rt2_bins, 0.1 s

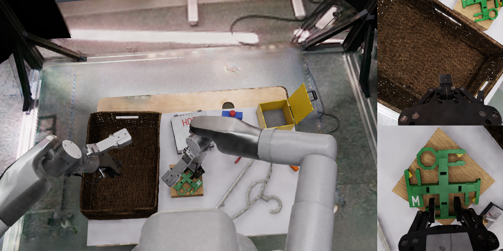R 355 -13 67, -13 16 -98, 75 66 1, 28. L 353 213 216, 21 -37 -91, -87 -50 0, 0. Camera 14 -5 1238, 41 -1 -91, -7 -100 -2

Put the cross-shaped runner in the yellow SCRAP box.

0 128 128 126 128 128 128 152 128 128 128 128 128 128 255
